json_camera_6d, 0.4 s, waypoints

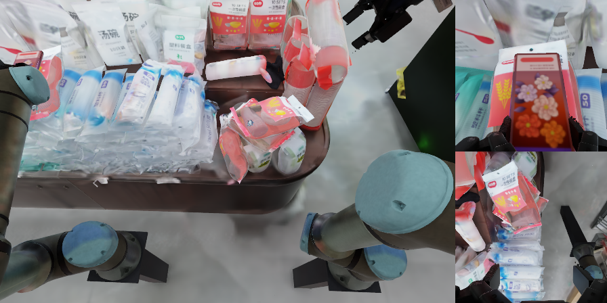R 275 -266 579, -58 40 71, -3 86 -51, 87. L -596 -213 743, -10 -8 99, 99 -12 9, 67. Camera 1046, 1 -50 -86
{"right": {"position": [0.275, -0.266, 0.579], "rotation": [0.814, 0.318, 0.486, -0.034, 0.862, -0.506], "gripper": 0.087}, "left": {"position": [-0.596, -0.213, 0.743], "rotation": [-0.110, -0.989, -0.093, 0.989, -0.118, 0.086], "gripper": 0.067}}

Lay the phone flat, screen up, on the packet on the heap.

{"right": {"position": [0.274, -0.266, 0.579], "rotation": [0.814, 0.318, 0.487, -0.033, 0.862, -0.506], "gripper": 0.088}, "left": {"position": [-0.596, -0.208, 0.754], "rotation": [-0.115, -0.988, -0.101, 0.989, -0.124, 0.081], "gripper": 0.033}}
